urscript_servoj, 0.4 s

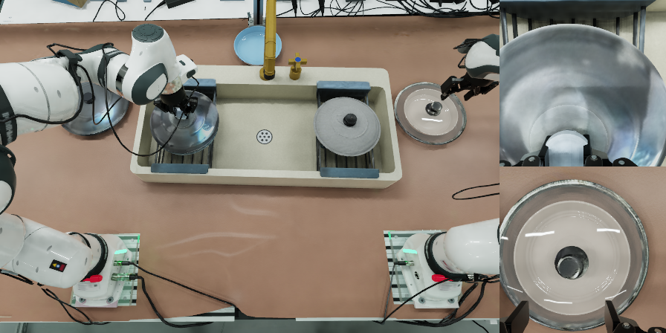R joints 0 3 -14 -133 1 136 -12, 495 -642 162, 0 0 -100, -4 -100 0, 74. L joints -20 4 -10 -130 -1 132 -27, 445 269 159, -2 1 -100, -4 -100 -1, 32. Camera -38 30 1035, 32 1 -95, 0 -100 -2
servoj([0.0034, 0.0438, -0.2375, -2.3276, 0.0198, 2.3703, -0.2062]) # right
rq_move(42) # right
servoj([-0.3418, 0.0775, -0.1710, -2.2741, -0.0098, 2.3026, -0.4742]) # left
rq_move(164) # left

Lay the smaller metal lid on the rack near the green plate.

servoj([0.0061, 0.0948, -0.2345, -2.3281, 0.0424, 2.4187, -0.2182]) # right
servoj([-0.3425, 0.0761, -0.1709, -2.2755, -0.0098, 2.3032, -0.4747]) # left
rq_move(53) # left
